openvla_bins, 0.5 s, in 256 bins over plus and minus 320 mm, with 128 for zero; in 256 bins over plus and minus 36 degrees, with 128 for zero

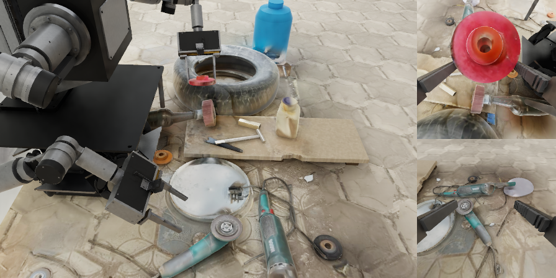R -71 182 845, 77 53 34, -9 62 -78, 92. L -26 -227 1280, 8 100 -1, -99 8 -10, 92. Camera 970, 0 -77 -64

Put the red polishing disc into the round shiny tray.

139 120 153 175 119 128 255 128 128 128 129 127 128 213
